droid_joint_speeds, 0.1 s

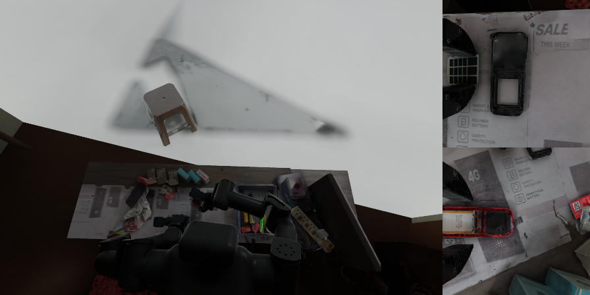R joints -40 -16 75 -100 -49 73 -11, 294 80 38, 10 32 -94, 95 -32 -1, 58. L joints -2 46 -67 -127 127 -72 65, 165 185 14, -1 0 -100, 100 3 -1, 39. Camera 72 -33 1373, 40 2 -92, 4 -100 0

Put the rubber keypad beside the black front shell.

[0.00, 0.00, 0.00, 0.00, 0.00, 0.00, 0.00, 0.45, 0.00, 0.00, 0.00, 0.00, 0.00, 0.00, 0.00, 0.67]
